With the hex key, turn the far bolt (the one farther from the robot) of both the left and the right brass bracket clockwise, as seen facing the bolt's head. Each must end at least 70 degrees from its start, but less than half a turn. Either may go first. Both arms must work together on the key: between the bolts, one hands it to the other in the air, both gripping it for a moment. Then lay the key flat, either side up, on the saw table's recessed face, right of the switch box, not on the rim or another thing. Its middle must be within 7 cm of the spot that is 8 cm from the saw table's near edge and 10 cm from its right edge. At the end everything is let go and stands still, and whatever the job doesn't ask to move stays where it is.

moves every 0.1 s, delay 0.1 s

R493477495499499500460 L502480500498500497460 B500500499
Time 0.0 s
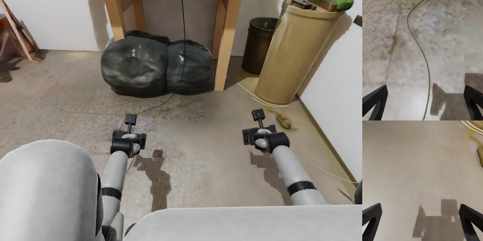C545 R584657385512567573598479503089e575603268 L442660382487568572598520499089e454603266

R489454490498498499460 L502461500496499494460
R485438490499497498460 L501447502496499493460
R488440489499497498469 L498447502496499494469
R487444487498497499485 L500448502496499494485
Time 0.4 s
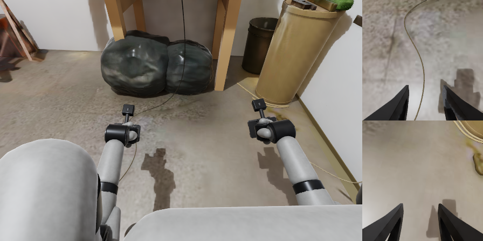C545 R578639382510569572597479507034e577603266 L444646381492573568599511499033e453602267

R487444487498497499500 L501449502496499494500
R487442489498498498500 L501448502496499493500
R486438491499498498500e502491517 L503447503496500493500
R485438491500497499500 L504446504496500493500
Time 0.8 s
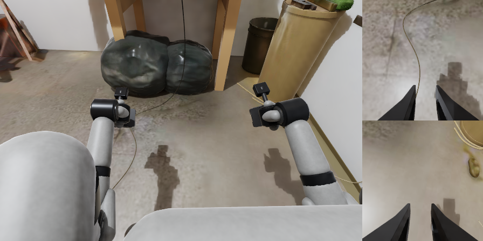C545 R573618376509572569597477511024e580600268 L444627380498578562600502500023e451599273

R484438491500497499500 L505445504497499493500
R483440491502494500500 L504445503497499492500
R496458494499499498500 L504463502498500495500
R499457494502498498500 L497461501497499497500
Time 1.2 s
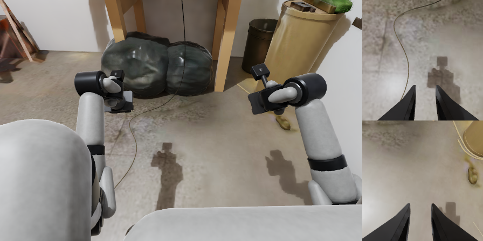C545 R565600372503572570596478518024e583596273 L447612379507581558600491500023e451593279

R496471495499499499500 L496476499497499498500
R498481496496501499500 L495481502
R497473494499499499500 L496471501
R496474494499499500500 L500478498
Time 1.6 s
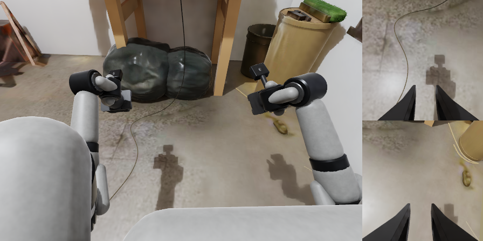C545 R564602371504572569595477519024e585597273 L447616380509582557599489501023e449593280

R497479496497502499500 L500485500e505473497
R496470494500499499500 L501473500499499499500e508471502
R496474494499499500500 L503477498
R498480496497502499500 L503481502
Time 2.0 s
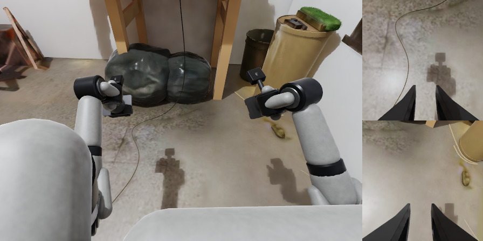C546 R562603368503572569595477521024e584598271 L448619378509583555599488501023e450594279

R496471495500499499500 L500471502
R495473494499499500500 L500478498
R497480495497501499500 L499485499
R495471494499498500500 L501473500
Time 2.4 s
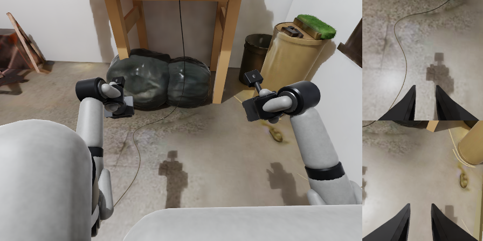C545 R559604369503573569595476522024e582598272 L448621381510582556599487501023e449594280

R496474494499499500500 L500479498
R499480496497502498500 L499483501
R497470495500499499500 L500472501
R494474494499499500500 L500478498
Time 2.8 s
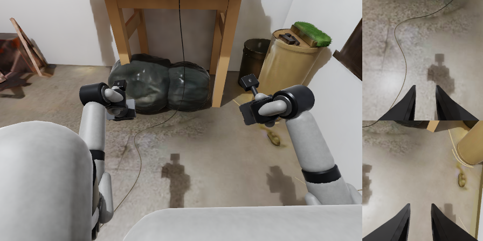C545 R561608367502574567594476523024e585599271 L452625382510582556599487501023e453595279

R498479496497502499500 L499484499
R496470495500499499500 L500473500
R496474494499499500500 L500479497
R498480496497501499500 L499485500
